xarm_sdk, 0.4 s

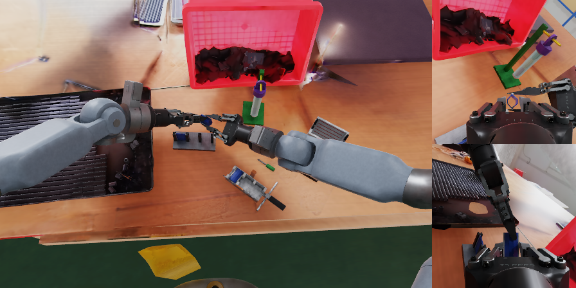R 602 0 125, 55 74 -38, 82 -41 39, 26. L 605 14 140, 31 -76 -58, -57 -63 52, 23. Camera 155 0 901, 43 -3 -90, -5 -100 1
right.set_servo_cartesian([602.1, 0.0, 125.5, 134.6, -56.8, 103.6])
right.set_gripper_position(215)
left.set_servo_cartesian([604.7, 14.5, 140.4, 137.7, -38.8, -12.2])
left.set_gripper_position(193)

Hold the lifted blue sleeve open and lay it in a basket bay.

right.set_servo_cartesian([602.3, 0.9, 126.6, 134.7, -56.8, 104.1])
right.set_gripper_position(0)
left.set_servo_cartesian([599.0, 24.8, 145.1, 138.1, -38.6, -12.2])
left.set_gripper_position(197)
